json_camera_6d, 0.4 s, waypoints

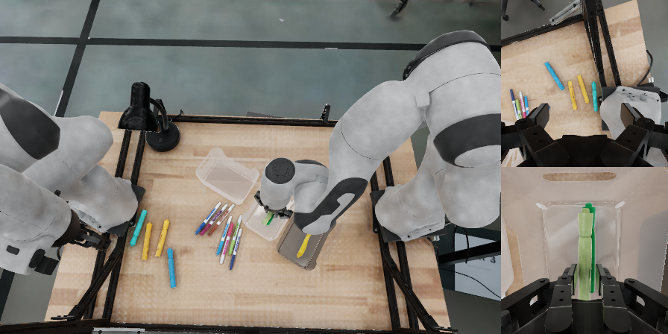R 71 148 1032, 0 43 90, 84 49 -23, 23. L -359 159 679, -2 42 91, -95 -29 11, 85. Camera 1043, 2 -42 -91
{"right": {"position": [0.071, 0.148, 1.032], "rotation": [0.546, -0.758, 0.356, 0.838, 0.494, -0.233], "gripper": 0.023}, "left": {"position": [-0.359, 0.159, 0.679], "rotation": [-0.305, 0.860, -0.410, -0.952, -0.286, 0.109], "gripper": 0.085}}

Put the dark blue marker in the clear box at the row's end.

{"right": {"position": [0.060, 0.148, 1.033], "rotation": [0.551, -0.753, 0.359, 0.834, 0.508, -0.214], "gripper": 0.027}, "left": {"position": [-0.360, 0.159, 0.679], "rotation": [-0.305, 0.860, -0.410, -0.952, -0.286, 0.107], "gripper": 0.085}}
